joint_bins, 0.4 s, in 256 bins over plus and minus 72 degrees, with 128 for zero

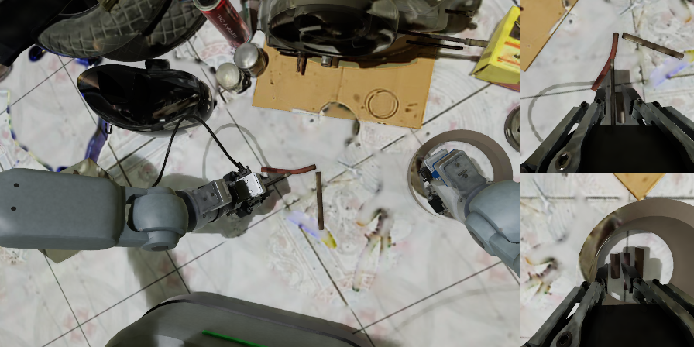R joints -6 39 -89 80 71 -21 0, 359 -301 16, 14 13 -98, 69 -72 0, 26. L joints 7 -58 99 -90 -74 9 -23, 307 37 24, 25 -39 -89, -84 -54 0, 27. Camera 334 -150 864, 0 24 -97, 14 -96 -24

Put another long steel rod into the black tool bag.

138 117 128 145 128 119 130 64 129 126 127 131 127 128 129 0
